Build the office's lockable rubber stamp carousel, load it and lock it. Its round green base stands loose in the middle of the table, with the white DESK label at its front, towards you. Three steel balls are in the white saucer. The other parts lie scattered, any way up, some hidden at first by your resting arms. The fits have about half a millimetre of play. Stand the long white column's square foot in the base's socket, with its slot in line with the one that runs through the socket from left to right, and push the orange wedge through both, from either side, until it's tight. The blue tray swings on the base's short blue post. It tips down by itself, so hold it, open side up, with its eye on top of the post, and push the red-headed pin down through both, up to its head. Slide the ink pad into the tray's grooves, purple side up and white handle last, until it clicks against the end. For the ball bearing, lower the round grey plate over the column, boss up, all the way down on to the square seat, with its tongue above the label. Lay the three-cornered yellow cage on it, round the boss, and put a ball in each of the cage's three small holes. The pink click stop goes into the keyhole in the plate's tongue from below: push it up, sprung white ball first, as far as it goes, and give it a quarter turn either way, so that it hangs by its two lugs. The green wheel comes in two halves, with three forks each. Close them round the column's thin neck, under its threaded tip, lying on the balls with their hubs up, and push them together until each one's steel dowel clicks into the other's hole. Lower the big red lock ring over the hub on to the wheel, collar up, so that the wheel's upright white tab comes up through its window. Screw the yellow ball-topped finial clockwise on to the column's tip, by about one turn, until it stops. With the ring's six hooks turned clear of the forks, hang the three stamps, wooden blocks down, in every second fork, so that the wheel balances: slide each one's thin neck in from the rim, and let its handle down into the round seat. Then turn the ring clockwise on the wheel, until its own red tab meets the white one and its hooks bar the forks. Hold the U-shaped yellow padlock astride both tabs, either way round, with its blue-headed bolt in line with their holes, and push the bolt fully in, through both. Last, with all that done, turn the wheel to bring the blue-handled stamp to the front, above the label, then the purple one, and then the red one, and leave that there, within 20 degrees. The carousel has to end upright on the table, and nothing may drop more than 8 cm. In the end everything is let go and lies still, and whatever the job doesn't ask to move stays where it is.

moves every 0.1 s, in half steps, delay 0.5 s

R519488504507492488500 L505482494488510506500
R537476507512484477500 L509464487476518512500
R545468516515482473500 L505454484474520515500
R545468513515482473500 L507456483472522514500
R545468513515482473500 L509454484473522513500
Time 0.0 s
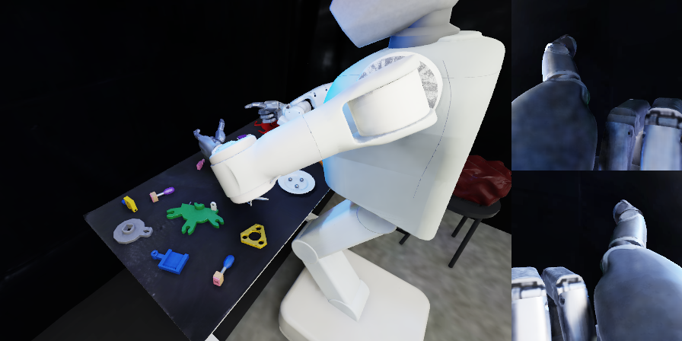C538 R493609502406498466530451418096e617568495 L456614461507493599412547510096e491573344

R545470510515482473500 L509456484473520513500
R543468512515482473500 L509456484472520514500
R543468512515482473500 L509456484474522515500
R543468512515482473500 L509456484475522514500
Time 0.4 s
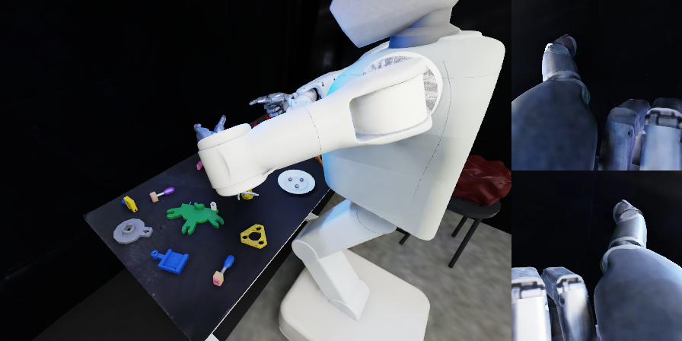C538 R501605503412517456532453418096e624558498 L458607459521511597410542515096e487563339

R543470509516482472500 L509456484473520513500
R543470509516482472500 L509454487472520514500
R545470510515480473500 L509456487472522514500
R545470510515480473500 L511456485473522513500
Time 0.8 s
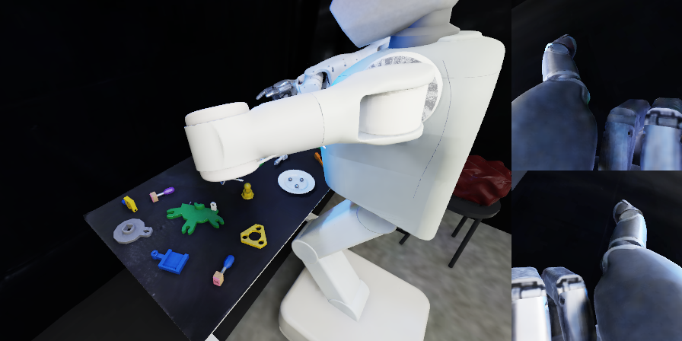C538 R510599505424539448534455417096e633547500 L461598455534533588409536521096e485550333

R543470512515482473500 L511456485475522514500
R542470511515482473500 L511456485474522515500
R542470511515482473500 L511456485472522514500
R543470509515482473500 L512456487472522514500
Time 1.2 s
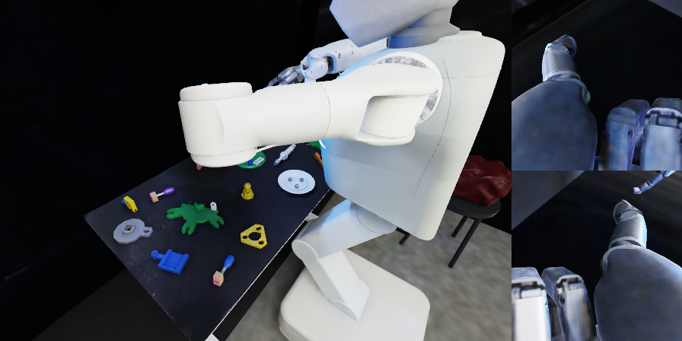C538 R519593507442559444536457417096e639540499 L463589452543554573410533529096e485540331

R543470509516482472500 L512458487472522514500
R543470509516482472500e491458496 L512458487472522514500
R543470509515480473500e489452495 L511456488475522514500e509442529
R540466510515480473500 L511456488475522514500e514436532
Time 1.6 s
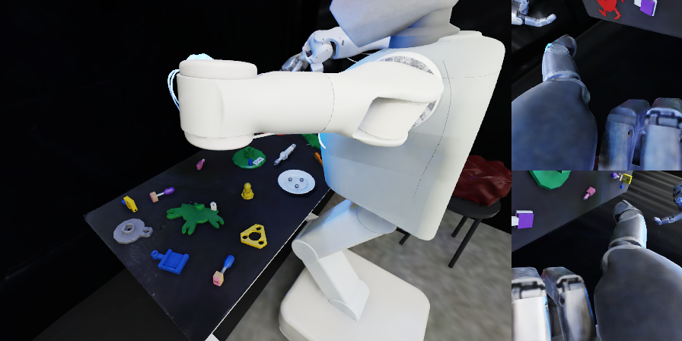C538 R529587509464575444539458418096e641535498 L465580449547571553412530537096e485533331

R542468511515482473500 L514454488472522514500
R543470509515482473500 L514458488472522514500
R543472509516482472500 L514458488472522514500
R542470511516480472500 L512458487472522514500e529436541
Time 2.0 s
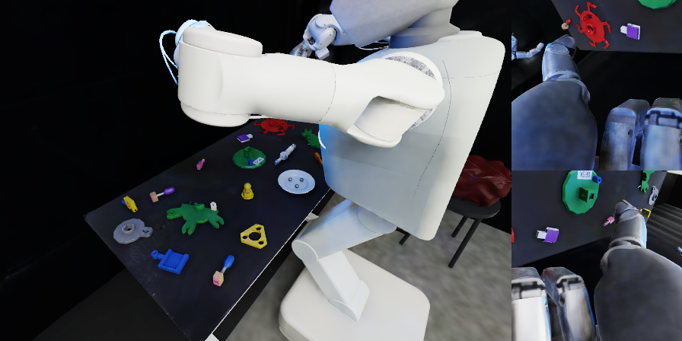C538 R539581511489586450542458419096e641529497 L467571445546584528416530545096e486525336

R542470511515480473500 L512458487472522514500e536432542
R524482505509490484500e491464488 L509468492483514510500
R504494501e494468488 L504486498492506504500
L502494497496504502500
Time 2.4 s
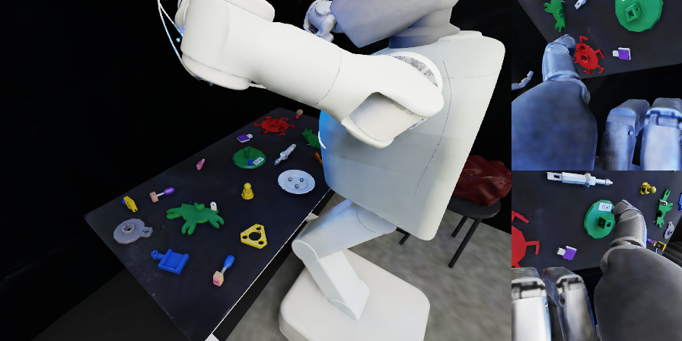C538 R548575513514590459544457421096e639521496 L470562443539592503421532552096e489513343

L504494498496504502500e523466512
L503494500495504504500e528460516
Re494470488 L503490500495504504500
Re492462484 L502492497496504502500
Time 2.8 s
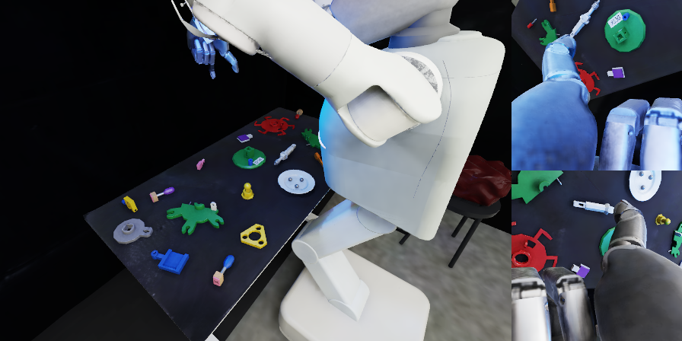C538 R555571514531590468546457422096e637514494 L472555440531594484425534556096e494503349

L501492498496504502500
L503494500496504502500e516480512
L504494498496504502500e519478514
Re490460480 L503490500495504504500
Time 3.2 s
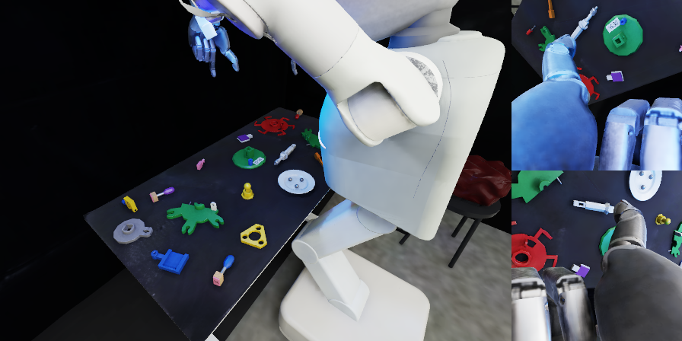C538 R555571514531590468546457422096e636512493 L472553440529594480426535557096e497499352

Re487456478 L501494498493504502500
L503496500
hold
Le507492500
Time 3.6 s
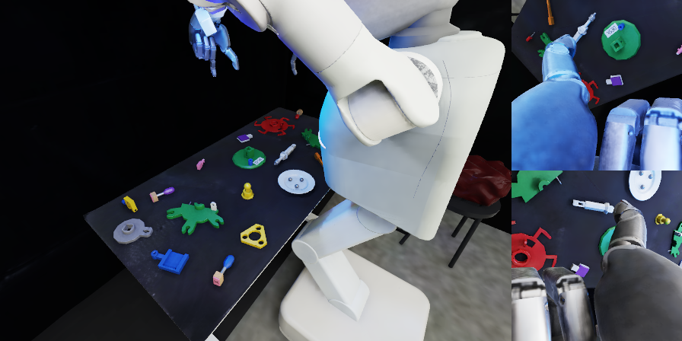C538 R555571514531590469546457422096e635509492 L473552439527593477427536558096e499496353

Le507492500
hold
hold
hold
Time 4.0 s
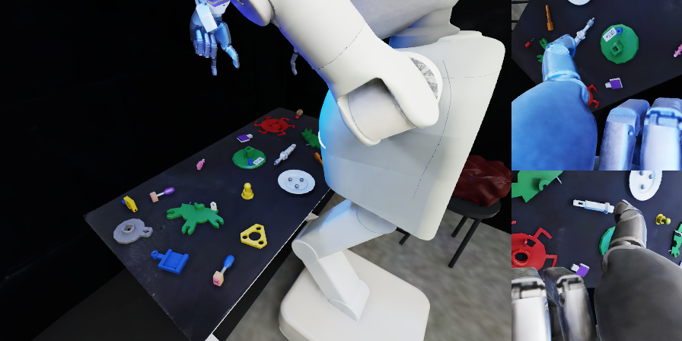C538 R554570514531590469546457422096e634505490 L473551439525593473427537558096e500495355

hold
hold
hold
R496488492509490502476
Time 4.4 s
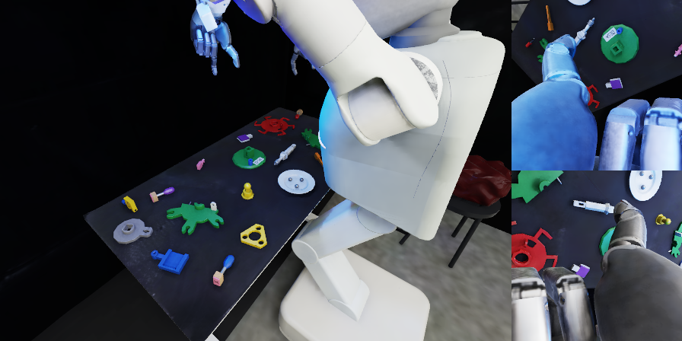C538 R555571514531590469546457422096e634504489 L473551439525593473428537558096e501494355

R492476484520478503476
R490470483525476503467
R490470483525476503478
R496482492513486502492
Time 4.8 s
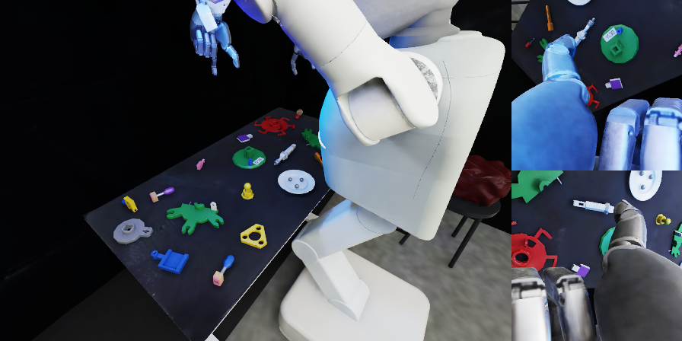C538 R555571514531590469546457422096e634504489 L473551439525593473427537558096e501494355

R500496500e502490494
R502500501e499492494
hold
hold
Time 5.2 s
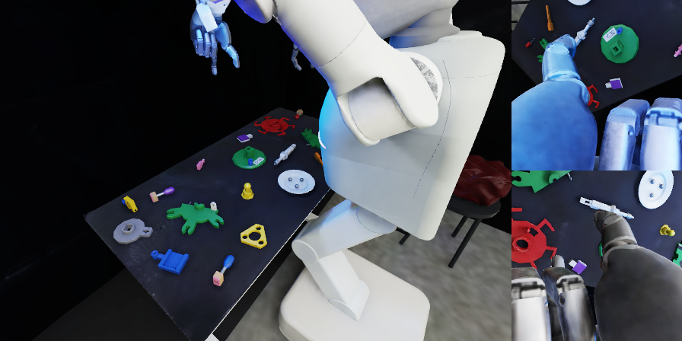C538 R553566511533594487558469425052e636502488 L473551439525593473427537558096e501494355

hold
hold
R500502500e497500500
R496510499502498497500e492502504
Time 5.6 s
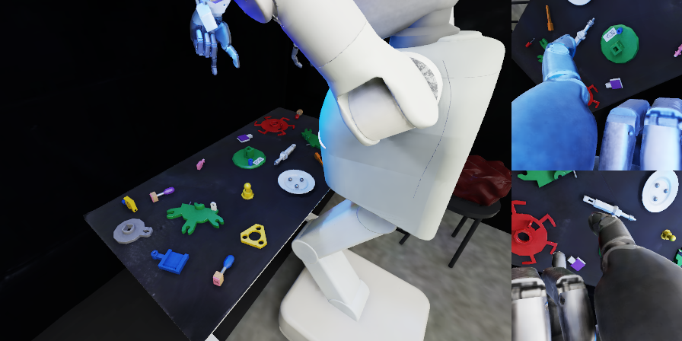C538 R553565510532594491561472426047e637501487 L473551439525593473428537558096e501494355

R491520498505494494500e484508508
R490530497506490492500e479512512
R486540495508488489500e474516515
R483548493511484488500e467522518
R480554490511482488500e465530521
R475560487511480488500e461538523
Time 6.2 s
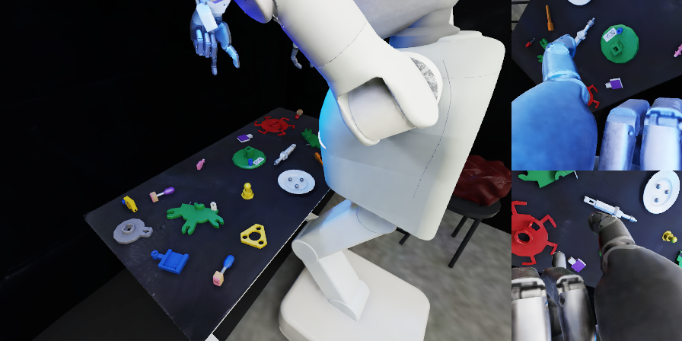C538 R552566510534594492561472426047e636502487 L473551439525593473428537558096e501494355

R471568482511476488500e456544522
R468574476510474490500e456550522
R467576471509474492500e456560522
R464578464509474494500e459568519
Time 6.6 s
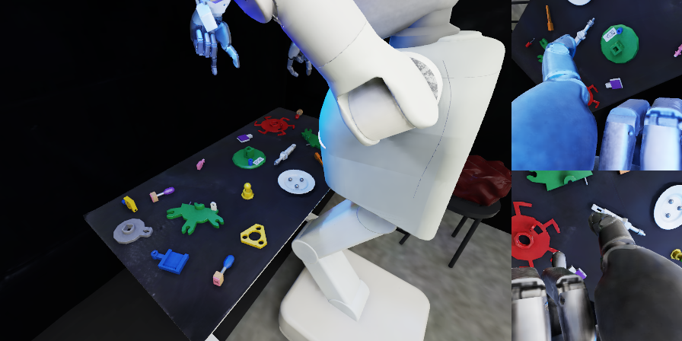C538 R549575509541591503567472431047e629506491 L473551439525593473428537558096e501494355

R464580458507476498500e461574516
R464580454504476501500e465582514
R465580450505476504500e471588509
R467576444504480505500e475594504
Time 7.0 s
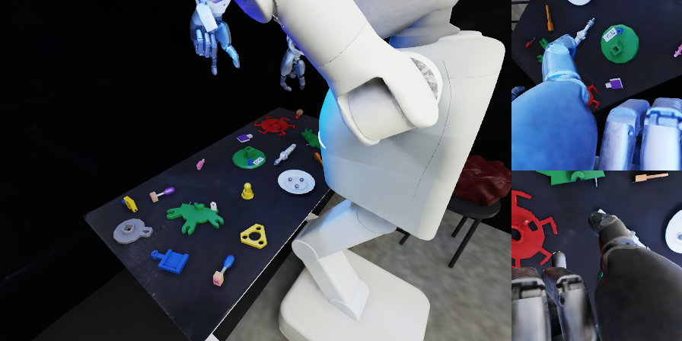C538 R543589505546587518576472441047e621516496 L473551439525593473428537558096e501494355

R470572443502484507500e482598497
R474570444500486510500e490598490
R477564446499490512500e498598486
R482558450499494512500e505596479
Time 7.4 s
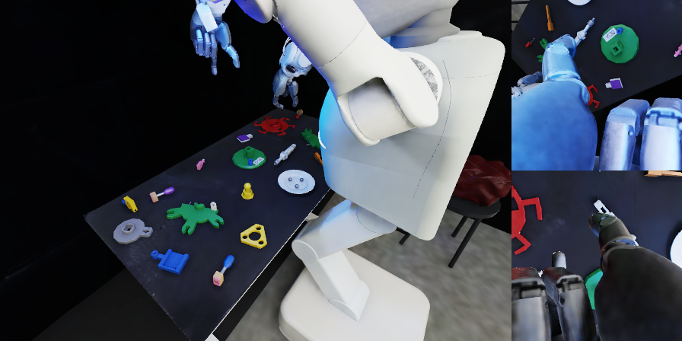C538 R535606496542585531586474455047e613532499 L473551439525593473428537558096e501494355

R489554455499498512500e512592474
R496550462499502512500e520588470
R501546471499506512500e525582466
R508544479499508512500e530576462
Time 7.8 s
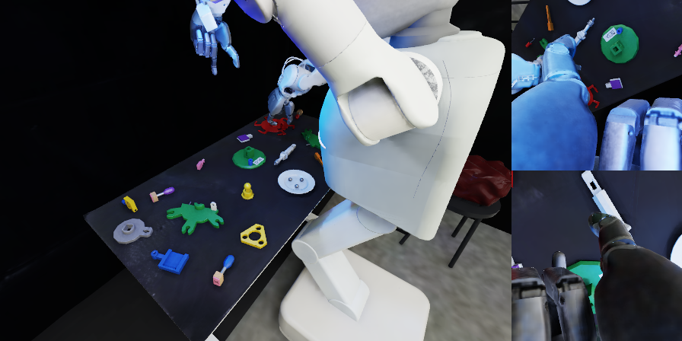C538 R528621485532587537592481465047e610553498 L473551439525593473428537558096e501494355

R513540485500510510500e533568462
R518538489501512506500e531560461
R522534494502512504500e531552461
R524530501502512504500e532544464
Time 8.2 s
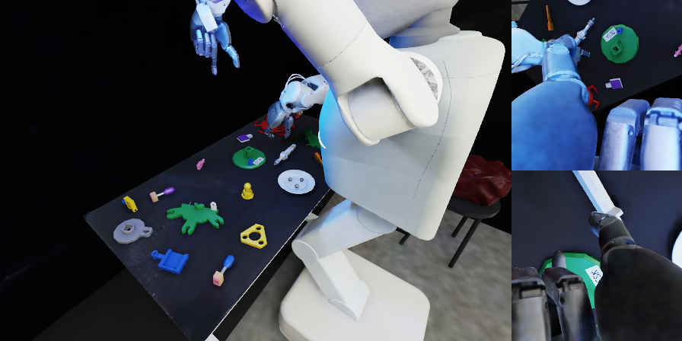C538 R526632477524590538593490465047e612572492 L473551439525593473428537558096e501494355

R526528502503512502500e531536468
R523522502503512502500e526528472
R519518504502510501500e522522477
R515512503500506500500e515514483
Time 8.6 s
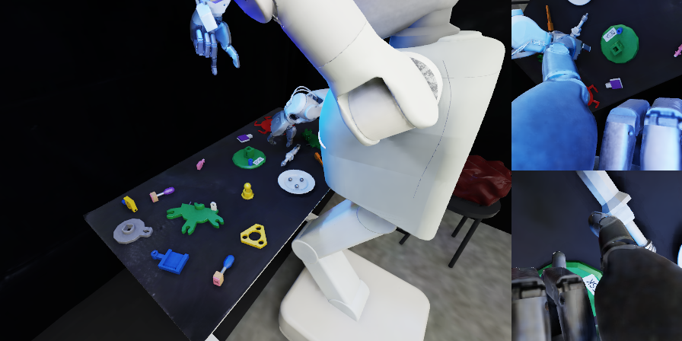C538 R529640474521591537591496458047e619586484 L473551439525593473428537558096e501494355

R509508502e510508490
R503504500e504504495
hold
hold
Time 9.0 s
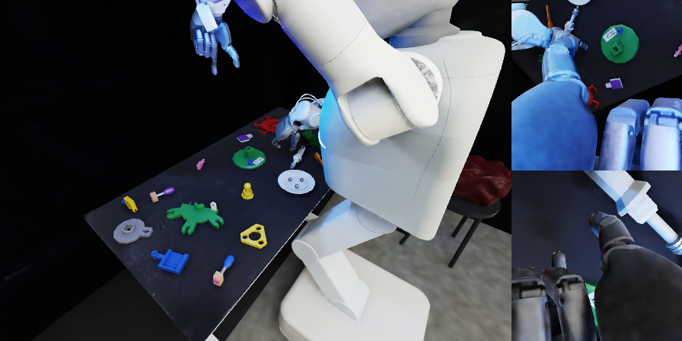C538 R534645475522590537586499450047e625593478 L473551439525593473428537558096e501494355

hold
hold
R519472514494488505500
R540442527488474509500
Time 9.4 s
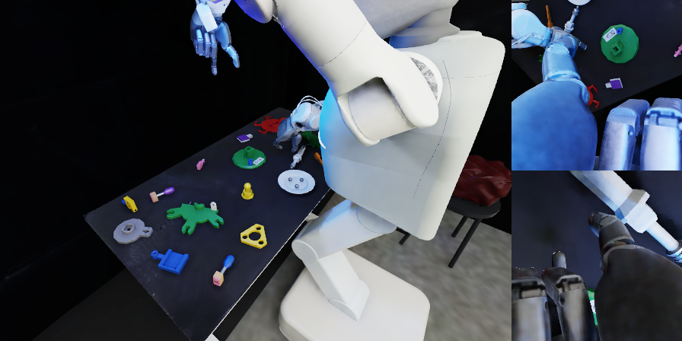C538 R535646475523590536586499448047e628594477 L473551439525593473428537558096e501494355

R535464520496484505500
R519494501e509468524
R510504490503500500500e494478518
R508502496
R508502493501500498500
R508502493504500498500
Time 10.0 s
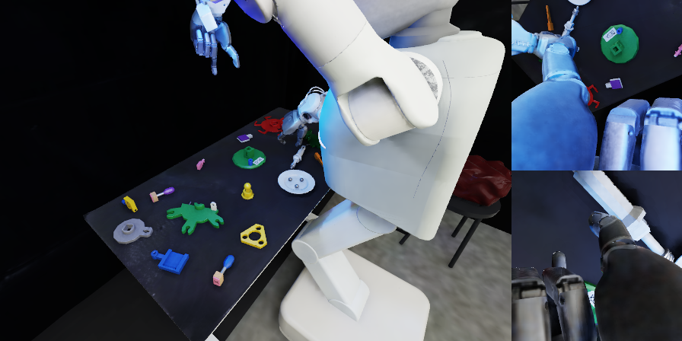C538 R540640478516593534591500457047e634587483 L473551439525593473428537558096e501494355

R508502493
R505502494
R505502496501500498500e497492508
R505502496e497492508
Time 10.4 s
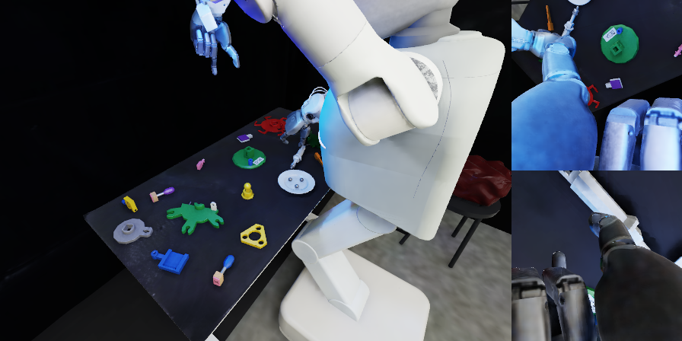C538 R543640477516592536591500458047e636583485 L473551439525593473428537558096e501494355

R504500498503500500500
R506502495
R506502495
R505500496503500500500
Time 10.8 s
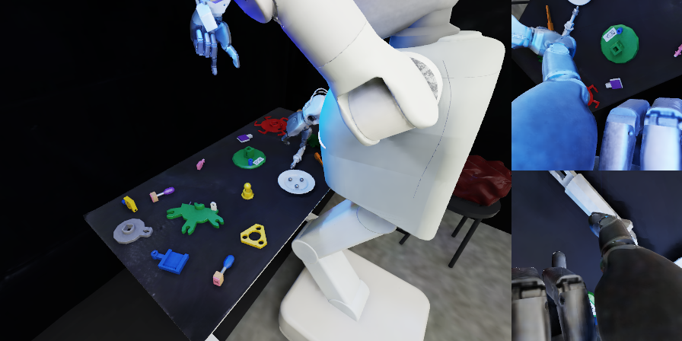C538 R544640475517591537591500458047e636584485 L473551439525593473428537558096e501494355

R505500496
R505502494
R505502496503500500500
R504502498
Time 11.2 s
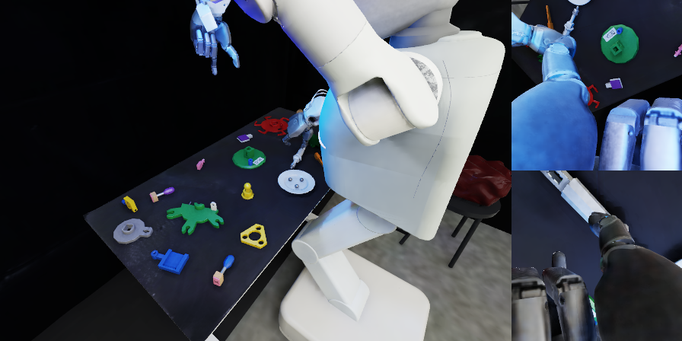C538 R545641474518591538591500458047e636583485 L473551439525593473428537558096e501494355

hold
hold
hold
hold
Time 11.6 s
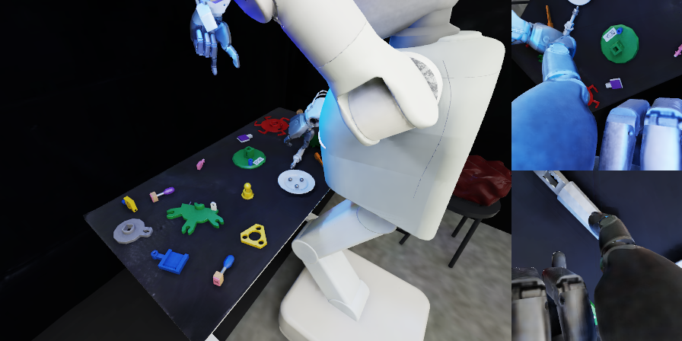C538 R546641474518590540591500458047e636583485 L473551439525593473428537558096e501494355

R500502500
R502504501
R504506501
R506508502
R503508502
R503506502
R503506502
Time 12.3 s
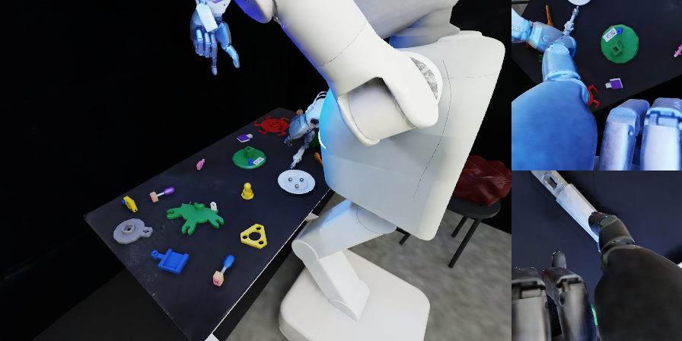C538 R547641473518590540591501458047e637584485 L473551439525593473428537558096e501494355

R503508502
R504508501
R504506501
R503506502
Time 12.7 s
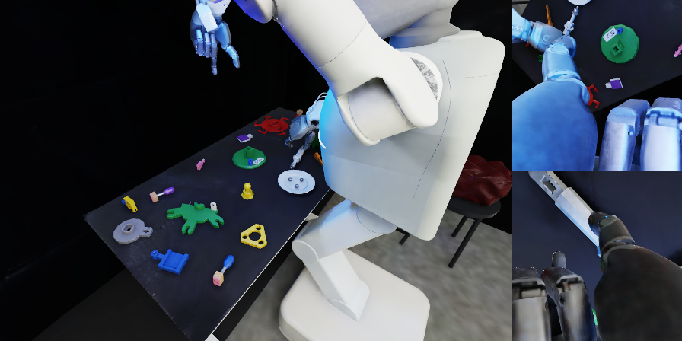C538 R547643474518590540591501458047e637583485 L473551439525593473428537558096e501494355

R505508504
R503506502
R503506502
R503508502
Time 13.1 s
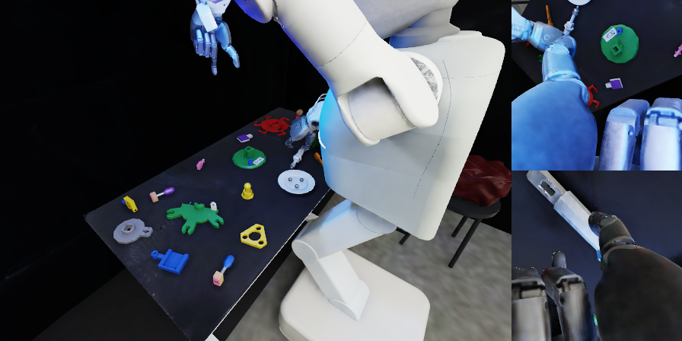C538 R548644474518590540591501458047e638583485 L473551439525593473428537558096e501494355

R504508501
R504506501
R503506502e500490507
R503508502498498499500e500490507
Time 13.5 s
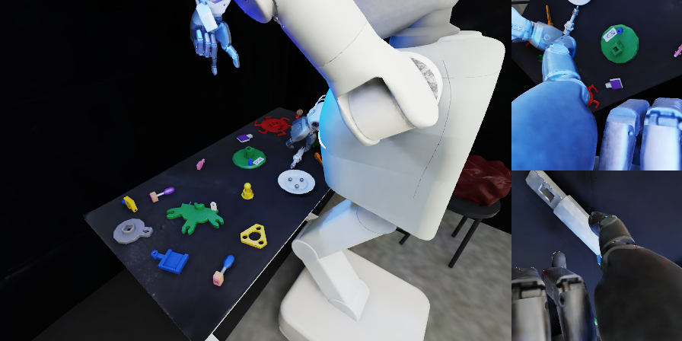C538 R549645475518590540591501458047e638583485 L473551439525593473428537558096e501494355

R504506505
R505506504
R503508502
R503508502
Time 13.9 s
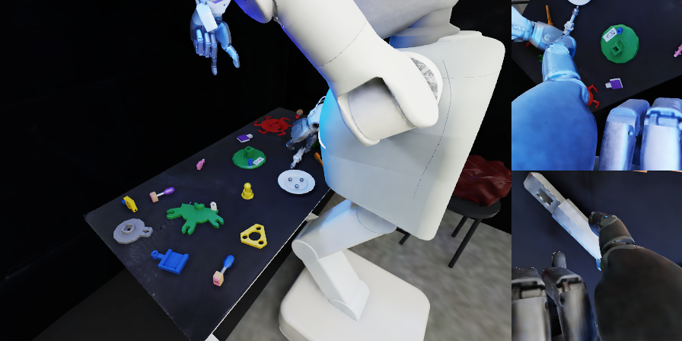C538 R550647475518590540591501458047e639583485 L473551439525593473428537558096e501494355

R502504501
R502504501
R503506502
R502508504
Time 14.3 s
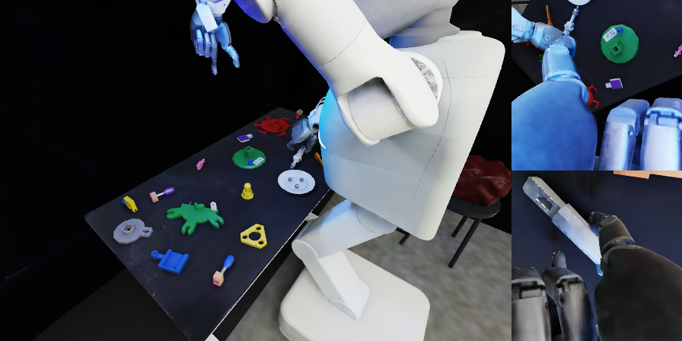C538 R550648475518590540591500459047e639581486 L473551439525593473428537558096e501494355

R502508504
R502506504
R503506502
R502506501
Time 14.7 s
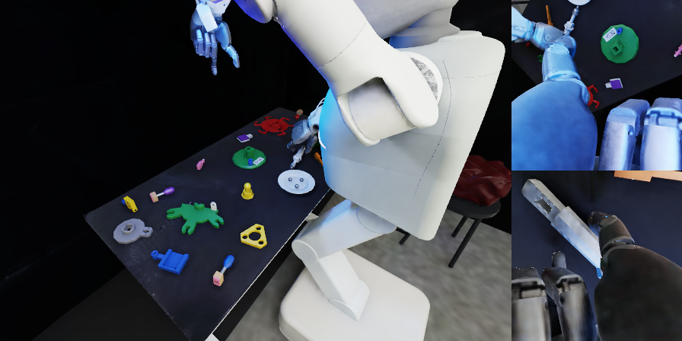C538 R551649476518590540591500459047e639581486 L473551439525593473428537558096e501494355

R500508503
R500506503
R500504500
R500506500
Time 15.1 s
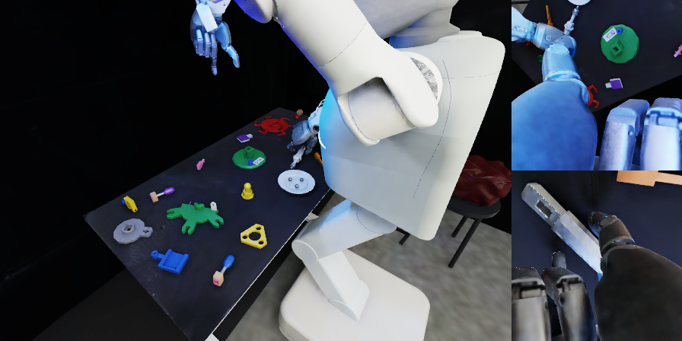C538 R551650476518590540591500459047e640581486 L473551439525593473428537558096e501494355

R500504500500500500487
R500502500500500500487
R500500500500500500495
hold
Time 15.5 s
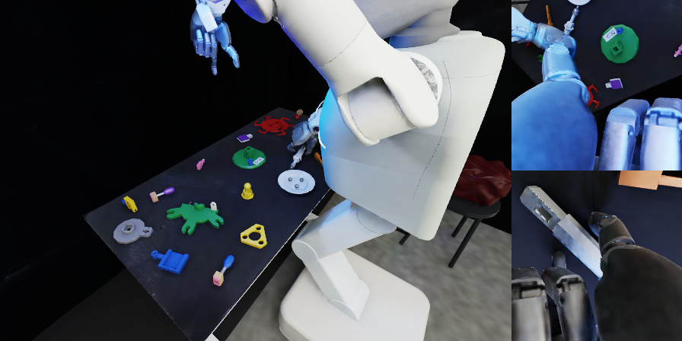C538 R551651477518590540591500459047e640581486 L473551439525593473428537558096e501494355

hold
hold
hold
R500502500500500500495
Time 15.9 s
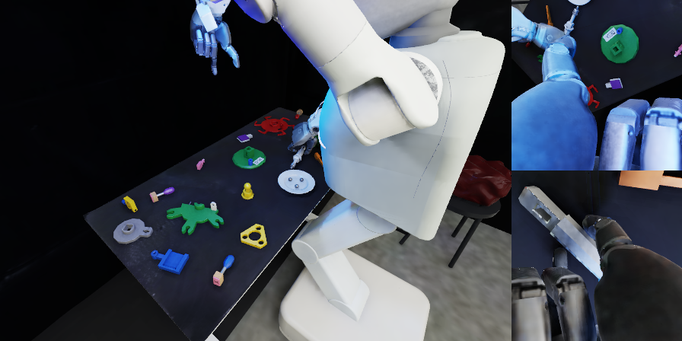C538 R551652477518590540591500459035e640582486 L473551439525593473428537558096e501494355

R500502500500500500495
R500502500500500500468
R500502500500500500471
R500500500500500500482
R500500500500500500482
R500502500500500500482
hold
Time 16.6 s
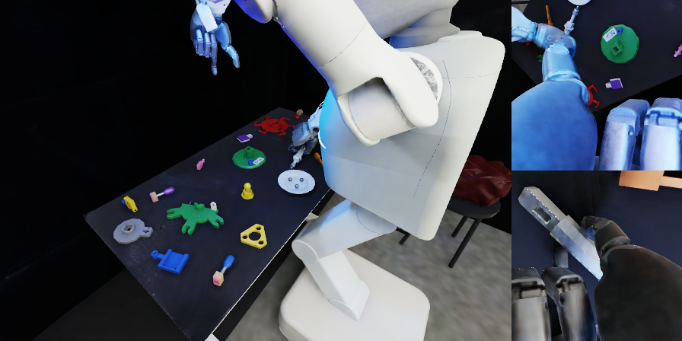C538 R551652477518590540591500459026e640581486 L473551439525593473428537558096e501494355

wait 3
R500476500
R498450499
R483436500491502506490
R467432498483504510490
R456426495481504513490
R450424493479504515490
R448424494477504515490
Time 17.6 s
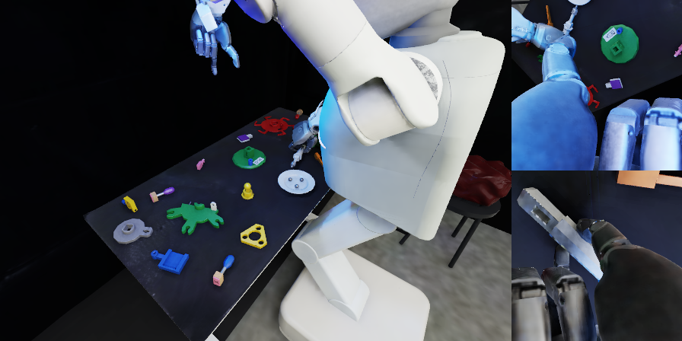C538 R551649477518590540591500459022e640581486 L473551439525593473428537558096e501494355

R449426492477504515490
R472458497487502508490
R493490500
hold
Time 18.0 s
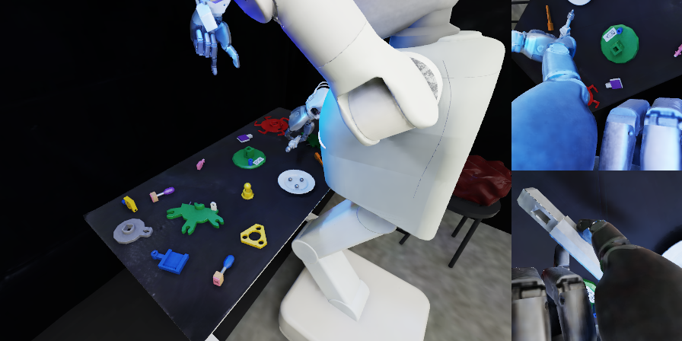C538 R544634476512595528590502456022e639578488 L473551439525593473428537558096e501494355

hold
hold
R486508492484498501490e494494505
R453518483452500507490e479482515
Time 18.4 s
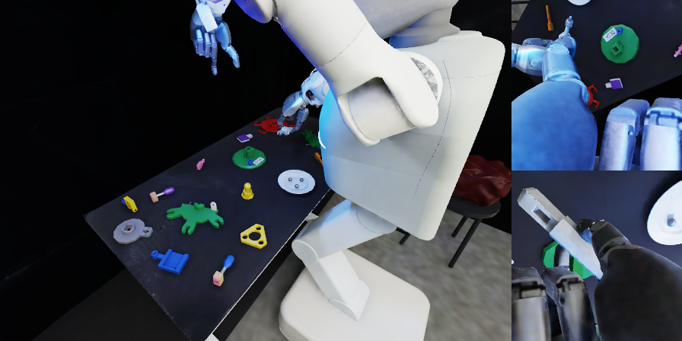C538 R536622475504599516589503454022e636578489 L473551439525593473428537558096e501494355

R424506489434504519490e469472522
R432488502450506521490e475474517
R468488506480504510490e487488508
R493496502
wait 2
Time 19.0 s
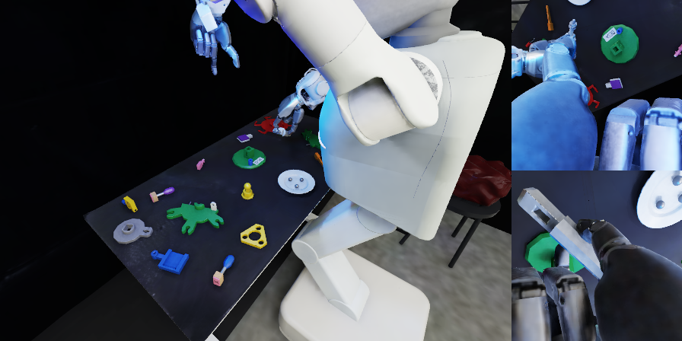C538 R529624472500600492589496454022e634576491 L473551439525593473428537558096e501494355

hold
R489502495493500502490e494504498
R464506481477502511490e483516493
R435508470459506522490e472532484
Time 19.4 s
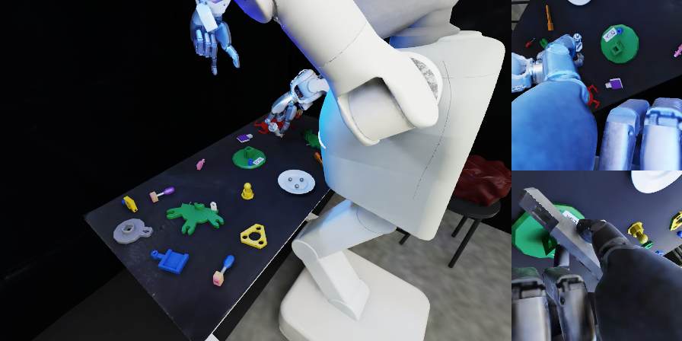C538 R523623473493597477588495453022e630573492 L473551439525593473428537558096e501494355

R414508469448512531490e462542477
R405504477444518539490e458546469
R410502491449520539490e459548465
R425504504458522536490e462542464
R446504510469520529490e470532470
R470504508483514517490e483520480
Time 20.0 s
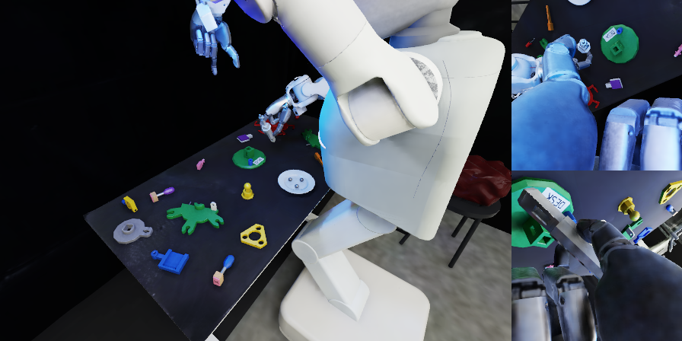C538 R512624469481588456587494451022e626578490 L473551439525593473428537558096e501494355

R488502503494506505490e493508492
hold
hold
hold
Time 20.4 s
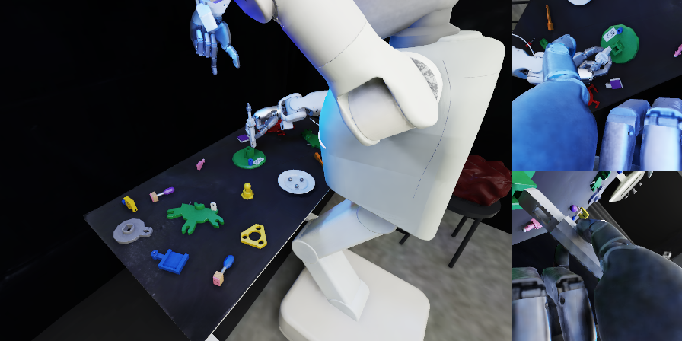C538 R495624468452559435580499439022e619586484 L473551439525593473428537558096e501494355

hold
L499512504e496506499
L498542516504502501500e483520503
L498580530512502501500e470540503
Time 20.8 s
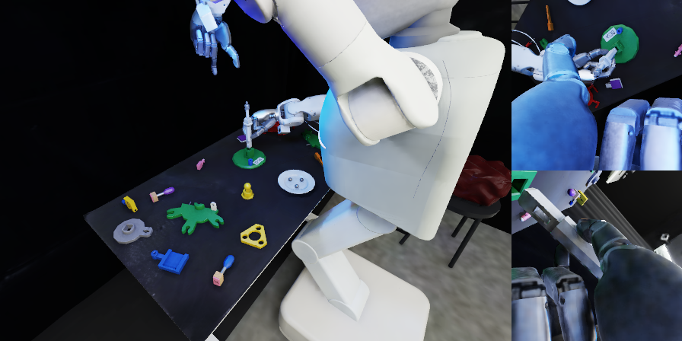C538 R492625469446553435577499436022e617589482 L473551439525593473428537558096e501495355

L502612541516500499500e459558505
L511630545520500497500e454574506
L521638545525498496500e453588500
L531636542526494495500e456594495
L537626537528490493500e463596493
L540608530529486491500e472592487
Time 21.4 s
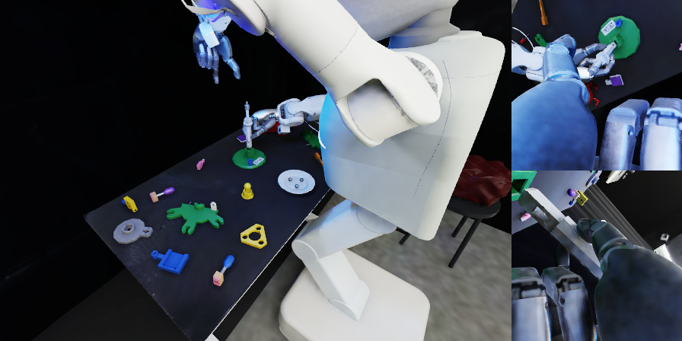C538 R492625469446553435577499436022e617589482 L473563444525595479428533561096e497501356

L539588521527484490500e481584481
L533568512523486492500e487572481
L524548505516488495500e493554482
L512526501510492497500e498530489
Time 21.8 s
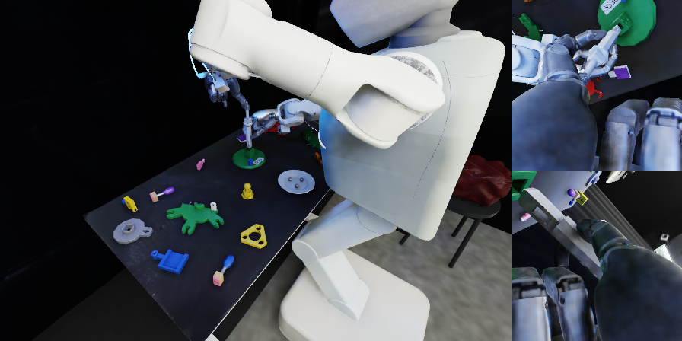C538 R492625469446553435577499436022e617589482 L478591454528596498427523564096e488518356

L504510501504496498500e499510494
hold
hold
hold
